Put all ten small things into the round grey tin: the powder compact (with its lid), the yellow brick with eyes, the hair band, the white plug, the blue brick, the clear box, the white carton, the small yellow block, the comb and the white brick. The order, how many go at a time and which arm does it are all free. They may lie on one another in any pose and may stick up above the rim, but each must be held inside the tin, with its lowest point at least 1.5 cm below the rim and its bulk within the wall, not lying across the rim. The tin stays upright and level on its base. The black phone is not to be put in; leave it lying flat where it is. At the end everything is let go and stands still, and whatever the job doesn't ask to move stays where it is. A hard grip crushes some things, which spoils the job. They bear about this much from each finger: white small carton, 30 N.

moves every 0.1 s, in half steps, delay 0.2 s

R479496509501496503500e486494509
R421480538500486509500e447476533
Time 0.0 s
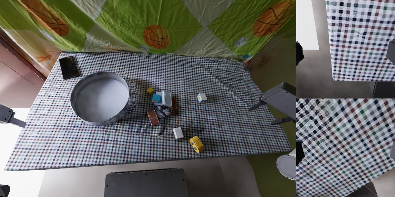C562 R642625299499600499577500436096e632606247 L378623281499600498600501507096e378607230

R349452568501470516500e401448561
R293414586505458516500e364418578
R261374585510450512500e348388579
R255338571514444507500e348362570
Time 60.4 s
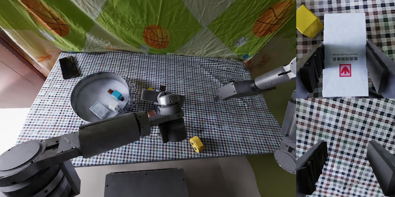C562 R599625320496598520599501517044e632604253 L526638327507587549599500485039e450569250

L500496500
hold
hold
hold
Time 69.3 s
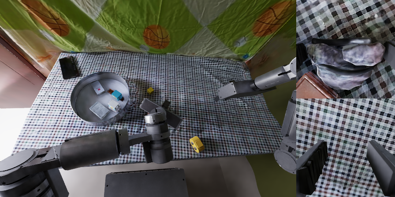C562 R599625320496598520599500516044e632604253 L531644311526587542585500448085e437583247

L500500500500500500491
L500500500500500500491
L500500500500500500491
L500500500500500500491
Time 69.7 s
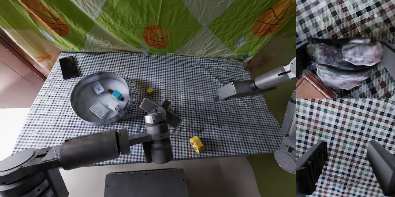C562 R599625320496598520599500516044e632604253 L531644311526587542585500448072e437583247

L500500500500500500491
L500500500500500500491
L500500500500500500491
L500500500500500500491
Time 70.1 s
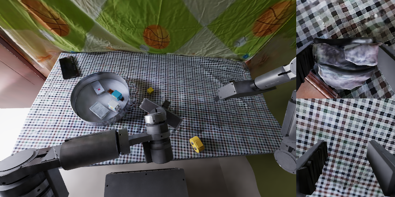C562 R599625320496598520599500516044e632604253 L531644311526587542585500448058e437583247

L500500500500500500491
L500500500500500500491
L500500500500500500491
L500500500500500500495
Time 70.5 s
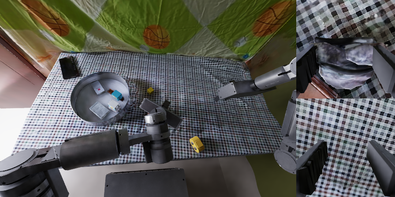C562 R599625320496598520599500516044e632604253 L531644311526587542585500448050e437583247

L500500500500500500495
L500488500500500500495
L500476500500500500505
L500472500
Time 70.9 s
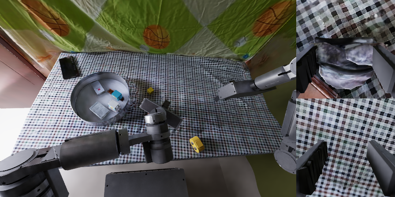C562 R599625320496598520599500516044e632604253 L531644311526587542585500448050e437583247

L500472500
L500484500
L502496501e497492510
Le496494507
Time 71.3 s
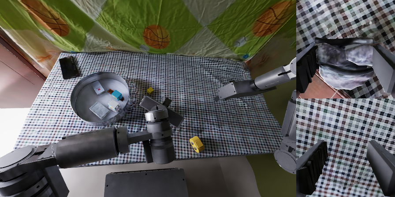C562 R599625320496598520599500516044e632604253 L531638311526587542585500448050e437581249

hold
hold
hold
hold
